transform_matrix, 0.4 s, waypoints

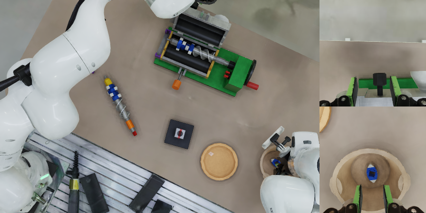R 413 -356 94, 1 2 -100, 94 -33 0, 32. L 749 126 177, 21 1 -98, 6 -100 0, 50. Camera 275 16 1325, 10 5 -99, 44 -90 0
right matrix: 0.331 0.944 0.008 0.413 0.943 -0.331 0.021 -0.356 0.023 0.000 -1.000 0.094; gripper: 0.032
left matrix: 0.977 0.056 0.206 0.749 0.055 -0.998 0.011 0.126 0.207 0.001 -0.978 0.177; gripper: 0.050

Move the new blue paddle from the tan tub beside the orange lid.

right matrix: 0.518 0.855 -0.005 0.406 0.855 -0.518 -0.002 -0.365 -0.005 -0.003 -1.000 0.094
left matrix: 0.977 0.056 0.207 0.749 0.055 -0.998 0.011 0.126 0.207 0.001 -0.978 0.177
